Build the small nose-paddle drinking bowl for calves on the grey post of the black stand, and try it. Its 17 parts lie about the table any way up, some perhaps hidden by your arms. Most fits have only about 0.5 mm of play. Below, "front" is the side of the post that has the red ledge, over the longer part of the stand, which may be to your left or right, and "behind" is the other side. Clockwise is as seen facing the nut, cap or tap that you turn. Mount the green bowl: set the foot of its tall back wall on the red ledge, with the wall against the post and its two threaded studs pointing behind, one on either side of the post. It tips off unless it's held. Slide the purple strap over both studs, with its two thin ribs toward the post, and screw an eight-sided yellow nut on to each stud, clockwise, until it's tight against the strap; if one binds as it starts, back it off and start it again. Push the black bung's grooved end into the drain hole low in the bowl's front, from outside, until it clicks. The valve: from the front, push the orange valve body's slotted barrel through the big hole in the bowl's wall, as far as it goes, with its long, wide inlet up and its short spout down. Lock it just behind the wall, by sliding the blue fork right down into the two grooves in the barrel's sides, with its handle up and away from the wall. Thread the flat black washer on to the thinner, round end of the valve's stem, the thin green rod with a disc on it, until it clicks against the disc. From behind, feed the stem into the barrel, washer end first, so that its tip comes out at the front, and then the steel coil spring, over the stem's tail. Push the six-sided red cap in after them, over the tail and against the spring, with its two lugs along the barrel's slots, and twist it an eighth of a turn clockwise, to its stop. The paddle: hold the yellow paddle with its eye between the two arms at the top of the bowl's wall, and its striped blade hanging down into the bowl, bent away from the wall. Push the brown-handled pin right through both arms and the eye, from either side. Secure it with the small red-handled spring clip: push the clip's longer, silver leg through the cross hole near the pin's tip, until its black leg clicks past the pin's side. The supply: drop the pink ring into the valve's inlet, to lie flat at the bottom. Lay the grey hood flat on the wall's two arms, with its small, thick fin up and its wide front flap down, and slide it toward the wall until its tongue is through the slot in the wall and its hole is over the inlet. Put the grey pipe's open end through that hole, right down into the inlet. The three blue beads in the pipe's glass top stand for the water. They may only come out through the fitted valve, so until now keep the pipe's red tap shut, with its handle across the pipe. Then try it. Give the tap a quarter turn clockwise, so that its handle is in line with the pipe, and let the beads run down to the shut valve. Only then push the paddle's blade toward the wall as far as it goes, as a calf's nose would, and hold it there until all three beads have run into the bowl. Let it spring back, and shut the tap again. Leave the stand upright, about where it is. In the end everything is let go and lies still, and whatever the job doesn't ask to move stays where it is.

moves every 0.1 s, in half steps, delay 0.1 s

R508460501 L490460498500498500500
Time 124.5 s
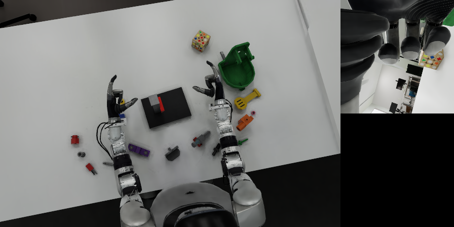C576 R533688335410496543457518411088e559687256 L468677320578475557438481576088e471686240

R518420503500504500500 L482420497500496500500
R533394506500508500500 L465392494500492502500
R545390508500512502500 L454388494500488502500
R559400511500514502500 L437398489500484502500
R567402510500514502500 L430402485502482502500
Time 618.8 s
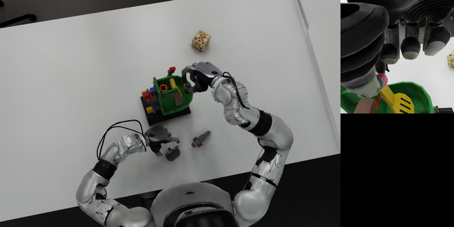C576 R516653314451585483533500406011e574642273 L504703272529587460580501559066e448668236

R443482502505488497492
R433476500505486497492
R447482503505490497492
R459494503505492497492
R465504500505494497492
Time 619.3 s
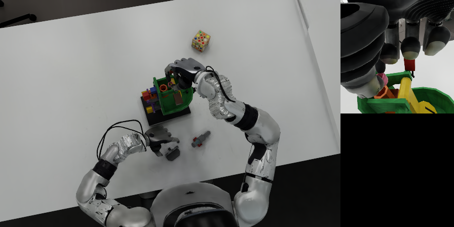C576 R505650313453585478542500409011e565639276 L504703272529587460580501559066e448668236

R469506501507494497492
R474504499507494497492
R484506501505496497492
R490510500
R494514501
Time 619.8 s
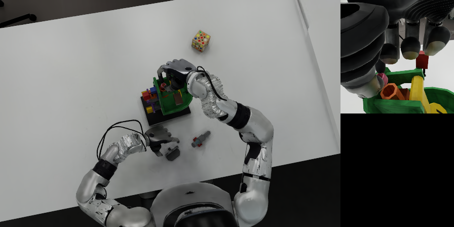C576 R501652313454585476545500411011e562640277 L504703272529587460580501559066e448668236

R492514501507500497492
R492510499507498497492
R492504499506498499492
R492498497
R492494499
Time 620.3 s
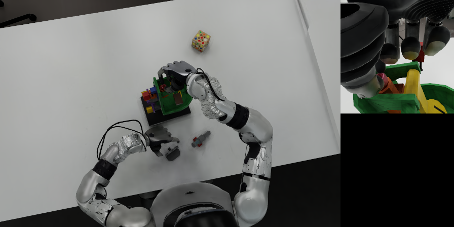C576 R501656314453585477544500410011e562642277 L504703272529587460580501559066e448668236

R494492499
R494494499
R494492499
R494494499
R496496499
hold
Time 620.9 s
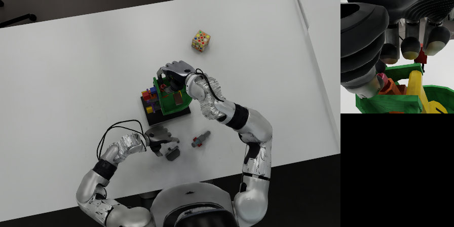C576 R500655314454586478545501411011e562642277 L504703272529587460580501559066e448668236

hold
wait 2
R500502500500502498492
R500504500
R500506500
R500506500498502500492
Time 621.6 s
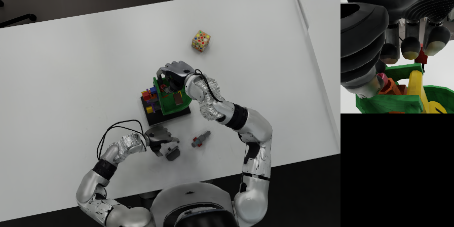C576 R500655314454587479544501410011e562642277 L504703272529587460580501559066e448668236

R500508500
R502510500
R502508500
R502510500
R502510500
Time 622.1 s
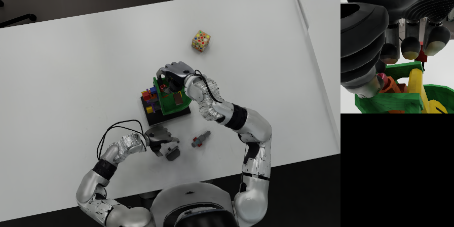C576 R500656313454586479544501410011e562642277 L504703272529587460580501559067e448668236

R502510500
R502508500
R502510500
R502510500
R502510500
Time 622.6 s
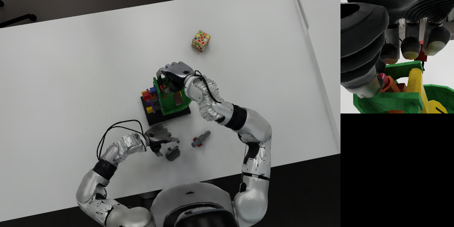C576 R500657314454586480544502410011e562643277 L504703272529587460580501559067e448668236

R502510500
R502510498
R502510498
R502510498
R502510498
R502508498
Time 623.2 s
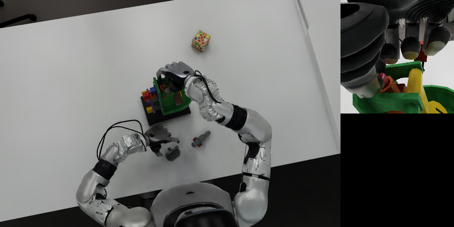C576 R500657314454586480544503410011e562643277 L504703272529587460580501559067e448668236

R502508498
R502508498
R502508498
R500508500
R500508500
R502508500
R500508498
R500508498
R500504498
R502502498
R502500498
R502496498
R502498498
R500492500
R498492500
R498494500
R500496500
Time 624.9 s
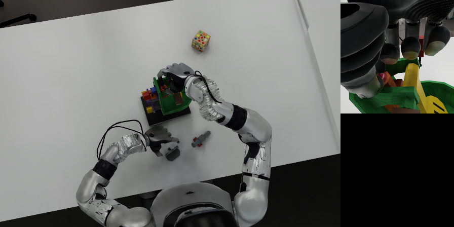C576 R500658313455587478543500410011e562643277 L504703272529587460580501559067e448668236

R498498500
hold
hold
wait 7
R500498500502500500514
R500496500502500500512
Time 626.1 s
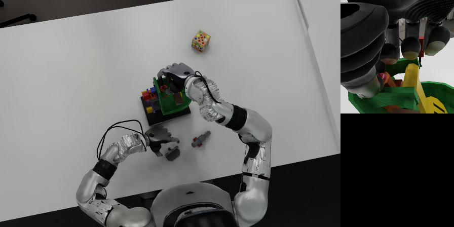C576 R500658314455587479543501410011e562643277 L504703272529587460580501559067e448668236

R500498500502500500509
hold
hold
hold
R500494498
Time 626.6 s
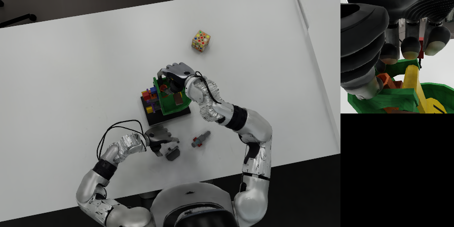C576 R500658314454587480543502410016e562643277 L504703272529587460580501559067e448668236

R500490500
R500474500
R500460502
R499448506
R501448506
R501464506
